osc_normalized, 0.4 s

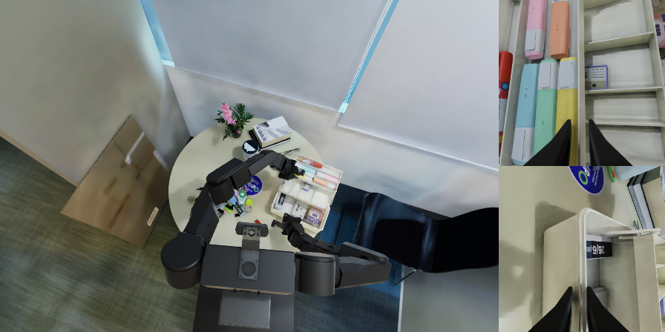R 312 -165 80, 76 25 -60, 65 -26 71, 13. L 492 -203 171, -1 -66 -75, -90 34 -28, 15. Camera -102 0 1388, 46 3 -89, 8 -100 1

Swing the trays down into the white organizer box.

[0.000, 0.000, 0.000, 0.000, 0.000, 0.000, 0.75, 0.001, 0.001, 0.001, -0.005, 0.000, -0.003, 0.87]
